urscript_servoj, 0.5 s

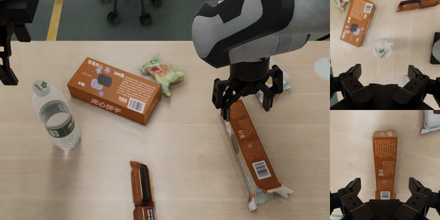R joints -6 4 19 -144 -4 128 -48, 363 -172 111, -33 -11 -94, 32 -95 0, 85. L joints 0 -40 1 -153 -1 112 45, 328 247 314, -3 -3 -100, -100 -1 3, 85. Camera -45 -18 817, 50 3 -87, 5 -100 0
servoj([-0.1104, 0.0744, 0.3382, -2.5160, -0.0714, 2.2312, -0.8319]) # right
rq_move(1) # right
servoj([0.0005, -0.6946, 0.0104, -2.6787, -0.0171, 1.9574, 0.7857]) # left
rq_move(0) # left

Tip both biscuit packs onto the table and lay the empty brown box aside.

servoj([-0.1104, 0.0625, 0.3393, -2.5237, -0.0678, 2.2318, -0.8330]) # right
rq_move(0) # right
